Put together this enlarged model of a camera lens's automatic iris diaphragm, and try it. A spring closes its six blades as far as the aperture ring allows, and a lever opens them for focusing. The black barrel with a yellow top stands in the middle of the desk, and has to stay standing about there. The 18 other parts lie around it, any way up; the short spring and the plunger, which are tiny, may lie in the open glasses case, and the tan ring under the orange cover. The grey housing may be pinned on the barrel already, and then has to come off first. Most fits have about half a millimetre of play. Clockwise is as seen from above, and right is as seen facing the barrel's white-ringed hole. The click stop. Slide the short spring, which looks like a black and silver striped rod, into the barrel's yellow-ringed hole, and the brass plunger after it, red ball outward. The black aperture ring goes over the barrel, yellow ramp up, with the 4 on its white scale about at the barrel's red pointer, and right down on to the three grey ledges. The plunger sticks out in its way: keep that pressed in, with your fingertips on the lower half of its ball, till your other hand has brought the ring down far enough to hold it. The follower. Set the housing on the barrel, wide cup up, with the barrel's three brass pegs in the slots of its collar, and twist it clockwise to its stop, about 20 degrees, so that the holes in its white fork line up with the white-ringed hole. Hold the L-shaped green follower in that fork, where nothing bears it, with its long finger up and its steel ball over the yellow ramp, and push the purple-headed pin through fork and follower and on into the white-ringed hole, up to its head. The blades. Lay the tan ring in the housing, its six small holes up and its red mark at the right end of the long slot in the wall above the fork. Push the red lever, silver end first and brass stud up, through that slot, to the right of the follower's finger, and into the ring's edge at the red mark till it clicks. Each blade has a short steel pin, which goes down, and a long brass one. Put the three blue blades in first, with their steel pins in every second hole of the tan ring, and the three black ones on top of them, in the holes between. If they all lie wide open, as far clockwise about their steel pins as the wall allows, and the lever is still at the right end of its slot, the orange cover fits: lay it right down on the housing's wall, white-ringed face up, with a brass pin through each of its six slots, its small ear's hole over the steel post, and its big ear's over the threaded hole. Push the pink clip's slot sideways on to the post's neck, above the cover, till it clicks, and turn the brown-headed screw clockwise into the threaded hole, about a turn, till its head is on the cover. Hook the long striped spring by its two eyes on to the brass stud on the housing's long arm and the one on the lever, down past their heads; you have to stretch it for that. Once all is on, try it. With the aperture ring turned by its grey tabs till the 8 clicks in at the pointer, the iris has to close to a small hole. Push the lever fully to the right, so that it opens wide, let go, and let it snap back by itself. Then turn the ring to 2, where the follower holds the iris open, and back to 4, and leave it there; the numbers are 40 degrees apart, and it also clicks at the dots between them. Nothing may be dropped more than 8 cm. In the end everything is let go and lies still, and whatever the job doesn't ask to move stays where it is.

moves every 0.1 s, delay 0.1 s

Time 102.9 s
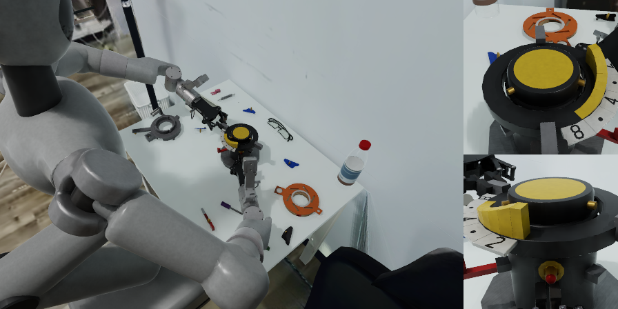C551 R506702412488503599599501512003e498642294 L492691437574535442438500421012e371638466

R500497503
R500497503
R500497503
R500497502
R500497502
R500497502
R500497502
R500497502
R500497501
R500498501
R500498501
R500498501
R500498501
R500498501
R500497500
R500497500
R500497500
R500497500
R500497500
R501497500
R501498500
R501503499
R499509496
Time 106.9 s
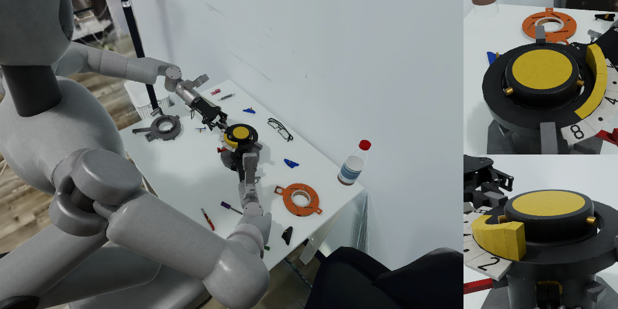C551 R506700415488502599599500512001e499642296 L492691437574535442438499421012e371638466

R500503501
R499503501499500500505
R499503501499500500505
R500503501499500500505
R500503501499500500505
R499503501499500500505
R499503501499500500505
R500503501499500500505
R500503501499500500505
R499503501499500500505
R499503499499500500505
R499503498499500500505
R499504496499500500505
R500504495499500500505
R500504495
R499504494
R499505495
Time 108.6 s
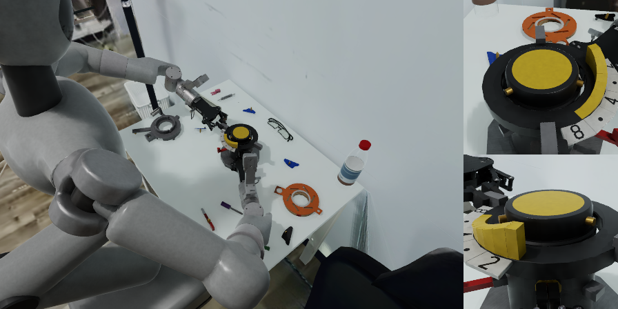C551 R506700414488502599599500512001e499642295 L492691437574535442438499421012e371638466

R499505496
R499505497
R499505497
R499505497
R499505497
R499504498
R500503499
R500502499
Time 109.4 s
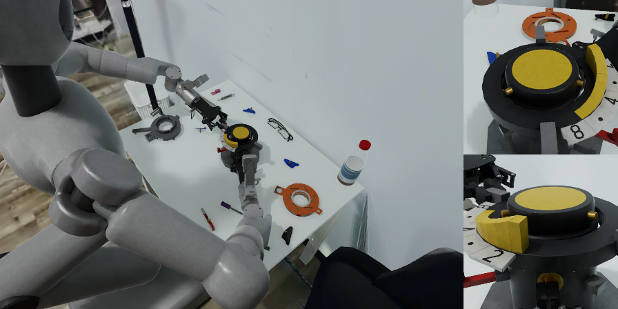C551 R506701413488502599599500512002e499642295 L492691437574535442438499421012e371638466

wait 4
R501501502
R501501504
R500500506
R499499507
R500499506
R500498504
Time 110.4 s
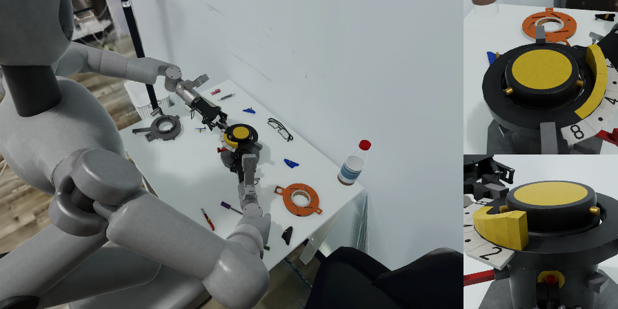C551 R506702414488503599599500512002e499642296 L492691437574535442438499421012e371638466

R500497502
R501497502
R501497502
R501497502
R500497502
R500497502
R501497502
R501497502
R500497502
R500497502
R501497502
R501497502 L500505501
R500497502 L500509501
R500497502 L500511501501501500490
R501497502 L499510500
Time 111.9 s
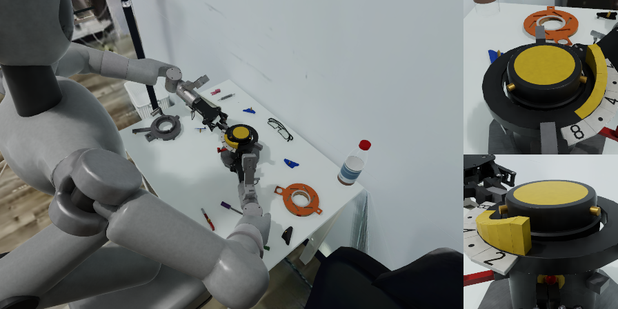C551 R506702415488503599599500512002e499643296 L492693437574535442438500421012e372638465

R501497502 L499506500
R500497502 L499505500
R500497502 L499505500
R501497502 L499506499
R501497502 L499505499
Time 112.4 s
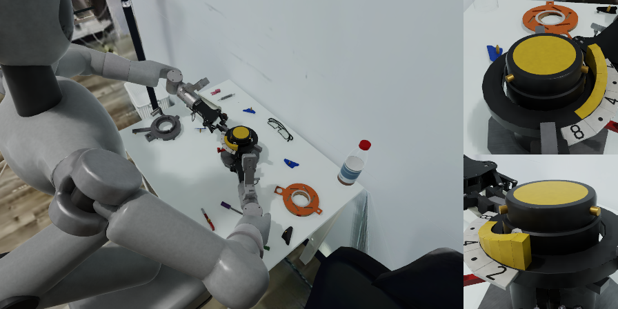C551 R506702415488503599599500512002e499643296 L492696437573535442438500422012e373639465

R500497502 L499505500
R500497502 L499506500
R501497502 L500506500
R501497502 L500506500
R500497502 L500504500
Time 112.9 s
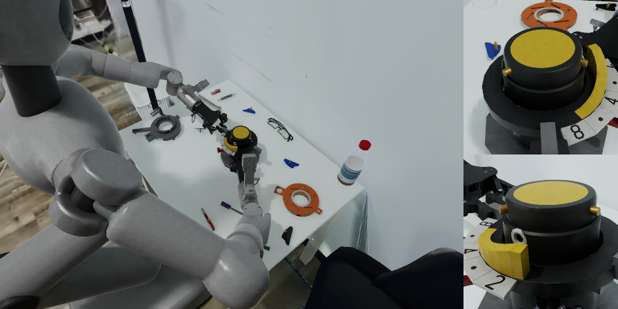C551 R506702415488503599599500512002e499643296 L492697437573535441438500422012e374640465

R500497502 L500502500
R500497502 L500502500
R500497502 L500502500
R500497502 L500502500
R500497502 L500502500
R500498502
R500498501
R500498501
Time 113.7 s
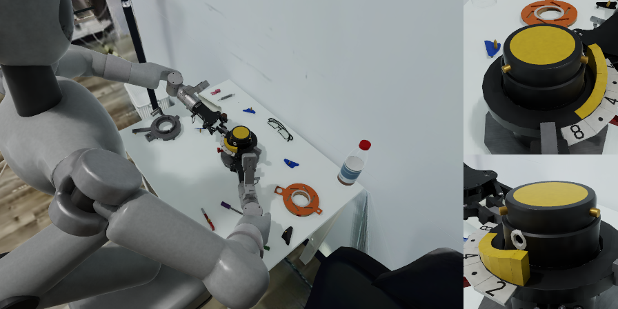C551 R506702415488503599599500512002e499643296 L492698437573535442438500422012e374640464

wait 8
R500500500
R500500499
R501501499 L500500500501500501490
R501503499
R500504499
R500505499
R501505495 L500501500
R501505492
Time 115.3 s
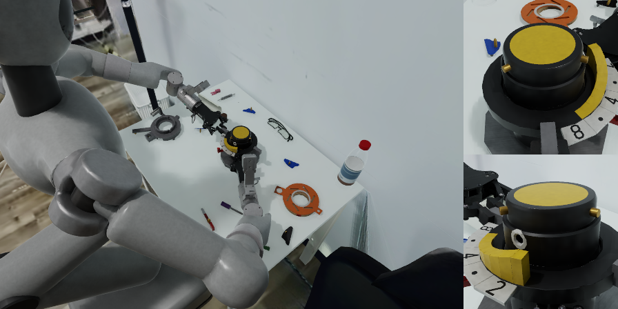C551 R506702415488502599599500512002e498643296 L492698437573536442438500422012e374640465

R501504483 L500501500
R502504475 L500502499
R505496477
R507488484
R509482491
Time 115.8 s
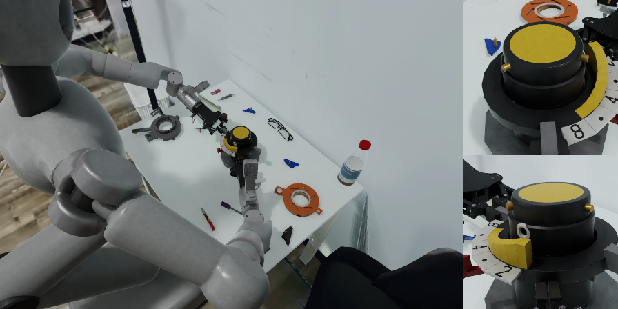C551 R506699408488501599599500512002e499640292 L492698437573536442438500422012e374640464

R510482494
R508488496
R504495501
R501499506
R501500507
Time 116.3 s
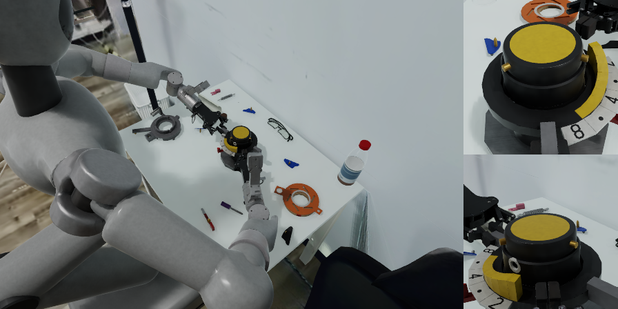C551 R509691409488502599599500512002e500635288 L492698437573536442438500422012e374640464

R500503506
R500505505
R500506504
R501506503
R501506503
